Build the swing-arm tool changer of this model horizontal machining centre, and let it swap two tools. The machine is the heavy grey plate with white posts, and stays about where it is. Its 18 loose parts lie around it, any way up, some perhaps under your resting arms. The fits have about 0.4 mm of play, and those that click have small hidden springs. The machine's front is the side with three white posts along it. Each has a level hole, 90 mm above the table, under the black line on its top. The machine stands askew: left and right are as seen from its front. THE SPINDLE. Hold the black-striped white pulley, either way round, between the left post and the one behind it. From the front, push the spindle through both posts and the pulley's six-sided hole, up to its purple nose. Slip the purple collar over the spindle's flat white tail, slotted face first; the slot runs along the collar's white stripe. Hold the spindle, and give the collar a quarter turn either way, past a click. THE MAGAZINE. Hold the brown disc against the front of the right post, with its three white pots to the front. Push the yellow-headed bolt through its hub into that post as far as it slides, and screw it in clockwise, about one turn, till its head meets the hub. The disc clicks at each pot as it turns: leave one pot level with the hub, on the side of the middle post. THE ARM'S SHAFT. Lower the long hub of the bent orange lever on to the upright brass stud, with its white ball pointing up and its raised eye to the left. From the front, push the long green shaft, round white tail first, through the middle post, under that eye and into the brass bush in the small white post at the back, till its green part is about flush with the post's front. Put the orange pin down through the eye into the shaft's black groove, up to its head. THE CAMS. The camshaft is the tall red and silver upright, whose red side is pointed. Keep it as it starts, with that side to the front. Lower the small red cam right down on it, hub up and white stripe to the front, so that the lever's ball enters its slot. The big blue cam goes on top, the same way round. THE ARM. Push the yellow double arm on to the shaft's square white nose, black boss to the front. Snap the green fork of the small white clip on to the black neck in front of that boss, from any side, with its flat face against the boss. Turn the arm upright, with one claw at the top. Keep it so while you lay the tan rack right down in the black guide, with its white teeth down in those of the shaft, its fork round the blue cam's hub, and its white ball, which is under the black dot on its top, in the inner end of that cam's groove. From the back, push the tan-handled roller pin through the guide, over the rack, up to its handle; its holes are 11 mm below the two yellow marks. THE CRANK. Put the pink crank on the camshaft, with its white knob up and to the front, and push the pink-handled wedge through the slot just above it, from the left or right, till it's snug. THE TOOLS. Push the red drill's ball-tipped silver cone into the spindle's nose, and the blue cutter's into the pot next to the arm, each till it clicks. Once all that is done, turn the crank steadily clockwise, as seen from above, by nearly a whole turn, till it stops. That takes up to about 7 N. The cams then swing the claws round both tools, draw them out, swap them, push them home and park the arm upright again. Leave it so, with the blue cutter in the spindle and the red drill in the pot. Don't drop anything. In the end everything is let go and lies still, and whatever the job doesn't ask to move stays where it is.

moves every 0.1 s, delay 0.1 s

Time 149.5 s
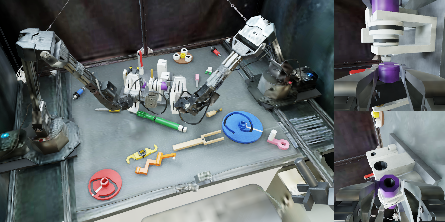C548 R495692463464531588509407536034 L474692466539538584507408538029

L501498500
hold
L502499500
L503499499
L503499499
L503499499
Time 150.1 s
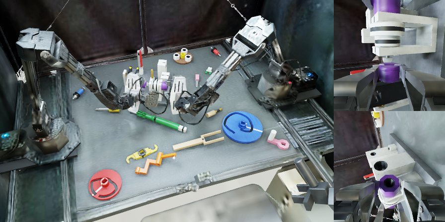C548 R495692463464531588509407536034 L475692466539538584506408538029

L502500499
L502500499
L501501498
L501501498
L501501498
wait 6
L502501499
R500500501 L503501499
L503500499
hold
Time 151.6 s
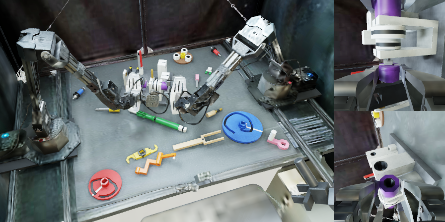C548 R495692463464531588509407536034 L476692465539537584506408538029

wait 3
L502500500
L503501500
L503501500
R500500500 L500500500
L500500500
